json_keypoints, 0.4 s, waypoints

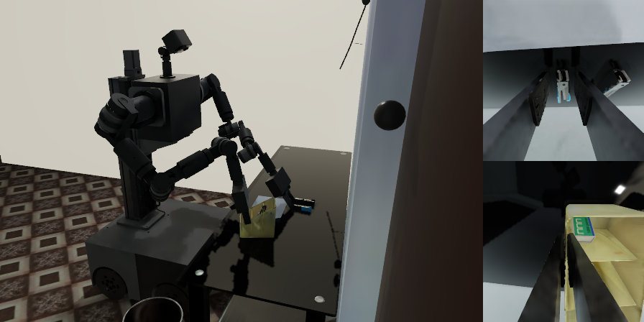R 453 -242 80, 20 8 -98, -33 94 0, 2. L 562 71 24, 57 -1 -82, 2 100 1, 27. Camera 850 -1415 775, -32 88 -34, 94 34 0
{"right": {"points": [429.0, -251.4, 197.5, 457.0, -252.5, 80.3, 449.7, -231.8, 80.4]}, "left": {"points": [494.5, 71.5, 122.5, 563.0, 94.5, 23.8, 562.0, 47.0, 23.5]}}

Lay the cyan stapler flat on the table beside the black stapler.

{"right": {"points": [429.0, -251.4, 197.5, 456.6, -251.7, 80.3, 450.0, -232.8, 80.4]}, "left": {"points": [494.2, 70.9, 124.0, 562.7, 96.9, 25.2, 561.6, 43.5, 25.0]}}
